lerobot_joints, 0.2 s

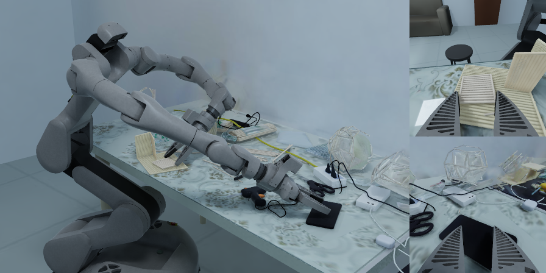R joints 34 -33 -116 -55 101 -3 4, 855 -152 39, 78 36 -51, 42 -91 0, 63. L joints 11 76 59 -123 -30 -2 -76, 226 70 26, -46 -61 -64, -80 60 0, 79. Camera 970 -1610 792, -32 88 -34, 94 34 0
{"right_j1.pos": 33.9, "right_j2.pos": -32.9, "right_j3.pos": -116.5, "right_j4.pos": -55.1, "right_j5.pos": 101.3, "right_j6.pos": -3.5, "right_j7.pos": 4.1, "right_grip.pos": 52, "left_j1.pos": 11.4, "left_j2.pos": 75.7, "left_j3.pos": 59.4, "left_j4.pos": -122.9, "left_j5.pos": -30.1, "left_j6.pos": -1.7, "left_j7.pos": -76.4, "left_grip.pos": 65}

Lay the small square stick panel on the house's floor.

{"right_j1.pos": 33.9, "right_j2.pos": -32.9, "right_j3.pos": -116.5, "right_j4.pos": -55.1, "right_j5.pos": 101.3, "right_j6.pos": -3.5, "right_j7.pos": 4.1, "right_grip.pos": 53, "left_j1.pos": 11.5, "left_j2.pos": 75.8, "left_j3.pos": 59.4, "left_j4.pos": -123.0, "left_j5.pos": -30.0, "left_j6.pos": -1.8, "left_j7.pos": -76.3, "left_grip.pos": 80}
